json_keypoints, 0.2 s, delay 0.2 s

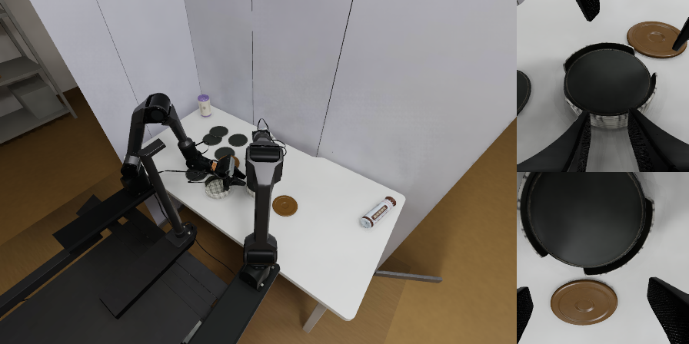R 311 -122 80, 0 -16 -99, 100 1 0, 99. L 272 -19 53, 49 -69 -53, -82 -58 0, 31. Camera -265 -489 890, 54 39 -74, 59 -81 0
{"right": {"points": [310.8, -102.8, 198.1, 251.2, -123.1, 79.9, 370.1, -121.5, 79.5]}, "left": {"points": [214.0, 64.3, 117.4, 251.2, -33.6, 53.5, 293.3, -4.1, 53.3]}}

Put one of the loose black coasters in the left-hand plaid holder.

{"right": {"points": [291.6, -101.1, 199.2, 279.9, -115.0, 78.6, 323.3, -113.5, 82.1]}, "left": {"points": [205.8, 92.6, 155.9, 217.6, -17.7, 80.7, 316.6, 47.2, 95.6]}}
